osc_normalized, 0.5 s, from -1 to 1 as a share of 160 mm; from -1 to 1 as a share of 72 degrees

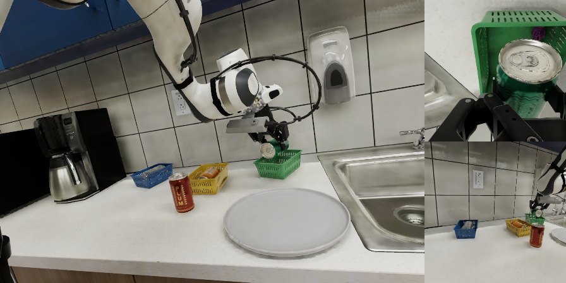R 720 -202 95, 40 -20 -89, 43 90 -1, 57. Camera -39 -269 287, 92 34 -17, 31 -93 -20

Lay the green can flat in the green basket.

[0.007, 0.001, -0.244, 0.000, 0.000, 0.000, 0.61]
